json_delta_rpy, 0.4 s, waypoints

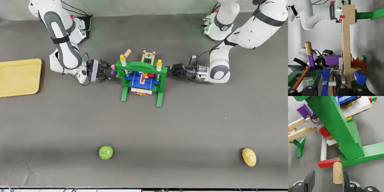R 349 -192 97, -10 79 -60, 87 -22 -44, 43. L 342 142 120, -17 -99 0, 1 0 -100, 22. Camera 827 39 1061, -32 -4 -95, 0 100 -4

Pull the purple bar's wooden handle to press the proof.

{"right": {"position": {"x": -31.1, "y": 18.0, "z": 56.4}, "rotation": {"roll": 12.7, "pitch": 26.9, "yaw": -7.8}, "grip": 0.51}, "left": {"position": {"x": 0.0, "y": 0.0, "z": 0.2}}}
